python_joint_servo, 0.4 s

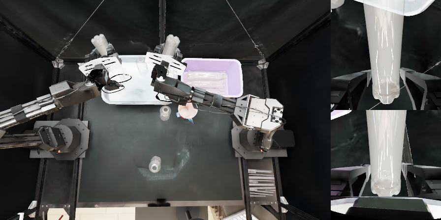R joints -18 29 -30 -62 86 -83, 354 -35 279, 84 -19 -50, 30 94 15, 50. L joints 29 -11 26 70 60 72, 350 226 282, 89 4 -46, -16 96 -23, 50. Camera -2 0 857, 18 -3 -98, 0 -100 3
right.servo_j([-0.311, 0.508, -0.516, -1.086, 1.502, -1.442])
right.gripper.move(0.050)
left.servo_j([0.508, -0.190, 0.459, 1.223, 1.054, 1.258])
left.gripper.move(0.050)

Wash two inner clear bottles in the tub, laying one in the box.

right.servo_j([-0.329, 0.484, -0.495, -1.027, 1.514, -1.437])
right.gripper.move(0.025)
left.servo_j([0.492, -0.177, 0.448, 1.223, 1.065, 1.231])
left.gripper.move(0.025)
